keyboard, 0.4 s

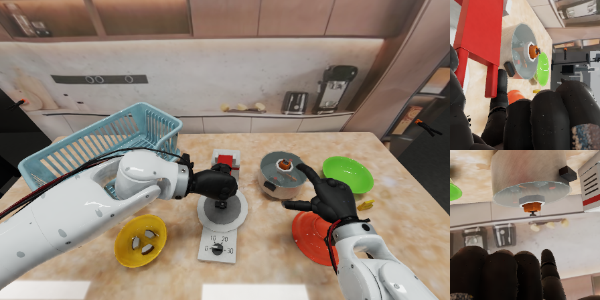R 204 456 286, -59 62 51, -43 30 -85, 93, tips -49 -97 190, -38 -205 190, -10 -141 106, 3 -138 95, 18 -131 88. L -10 443 325, 6 75 66, 100 0 -9, 47, tips -16 124 186, -10 184 183, -14 141 92, 4 140 85, 17 139 82. Camera 615, 0 71 70, 100 0 0

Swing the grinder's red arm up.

L> d3 r54 w33 i4 x6 thumb 1 -1 0
